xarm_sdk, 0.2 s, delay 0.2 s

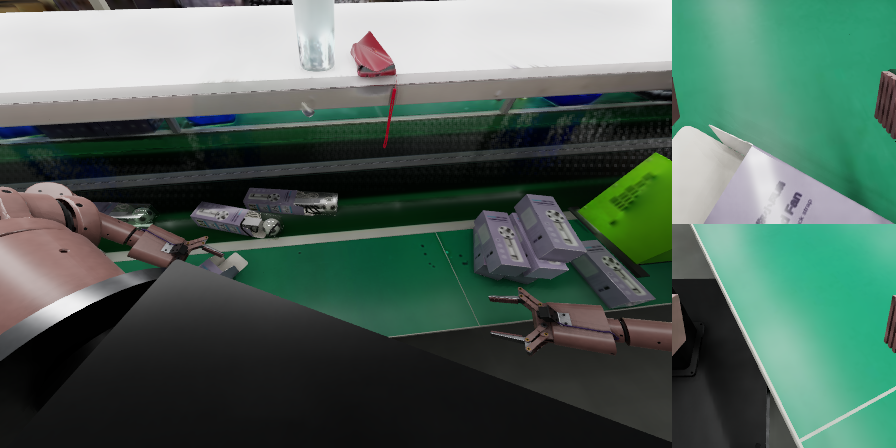R 323 -284 112, 2 82 -57, 100 -2 0, 81. L 202 438 110, 15 -71 -69, -98 -21 0, 81. Base. Head 19 53. Camera 57 22 681, 57 21 -79, 33 -94 -1
right.set_servo_cartesian([323.3, -284.2, 112.3, -180.0, -55.4, 88.8])
right.set_gripper_position(844)
left.set_servo_cartesian([201.7, 437.9, 110.5, 180.0, -46.7, -77.9])
left.set_gripper_position(844)
base.move(0.0, 0.0, 0.0)
head.move(19.5, 52.6)

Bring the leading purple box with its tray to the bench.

right.set_servo_cartesian([323.4, -284.2, 112.3, -179.9, -55.4, 88.8])
left.set_servo_cartesian([201.6, 438.2, 110.3, 179.8, -46.7, -77.8])
base.move(19.3, 5.6, -0.9)
